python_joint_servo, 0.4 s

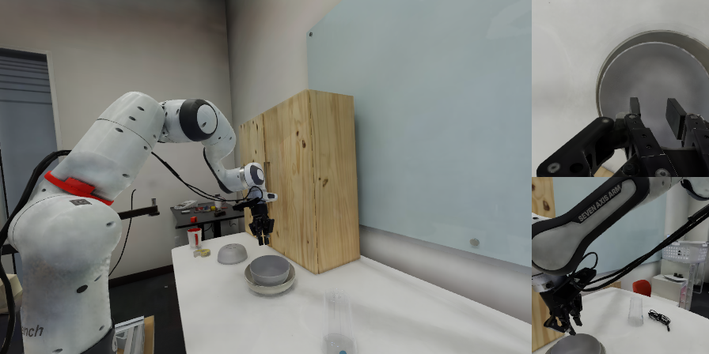R joints 30 34 7 -94 -19 112 25, 528 325 181, -5 -32 -95, -36 89 -28, 30. Camera 153 -476 498, 45 89 -5, 89 -45 -6
arm.servo_j([0.530, 0.595, 0.126, -1.638, -0.340, 1.955, 0.442])
arm.gripper.move(0.030)

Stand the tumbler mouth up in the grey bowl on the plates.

arm.servo_j([0.464, 0.673, 0.126, -1.528, -0.360, 1.767, 0.162])
arm.gripper.move(0.044)
